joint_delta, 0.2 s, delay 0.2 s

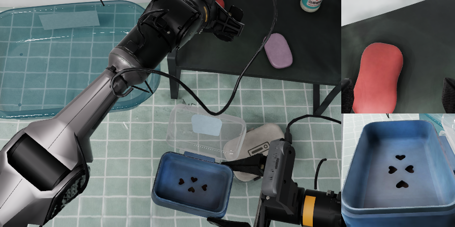R joints 8 63 -9 -84 -57 42, 153 -83 152, 27 88 -39, 95 -30 -1, 88. L joints -40 128 -127 7 51 -13, 469 -82 213, 57 -34 -75, -51 -86 0, 73. Camera -5 9 890, 38 -1 -93, -4 -100 0

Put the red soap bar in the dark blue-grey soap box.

R500500500500500500459 L502541453533482461499
